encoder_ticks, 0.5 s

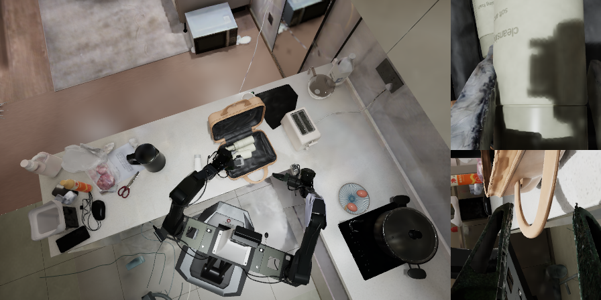R joints 10 140 -82 -13 66 38, 444 -94 76, 6 95 -30, -2 -30 -95, 32. L joints -20 111 -66 -9 -5 46, 451 152 154, 62 -35 -70, -77 -47 -44, 48. Camera 118 85 1426, 27 10 -96, 34 -94 0
2167,3639,1118,1904,2803,2478,32,1820,3311,1302,1942,1994,2574,48

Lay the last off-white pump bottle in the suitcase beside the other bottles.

2166,3640,1126,1901,2803,2480,32,1740,3410,1385,1673,2069,2439,3
